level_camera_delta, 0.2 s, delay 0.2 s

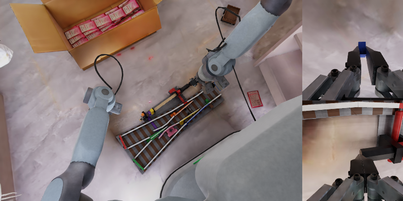R 191 1038 348, -25 97 4, -78 -18 -60, 0. L -278 1016 228, -36 93 13, -27 3 -96, 10. Camera 1089, 0 97 25, 100 0 0

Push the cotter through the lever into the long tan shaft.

R500500500500500500500 L546477493498494473490
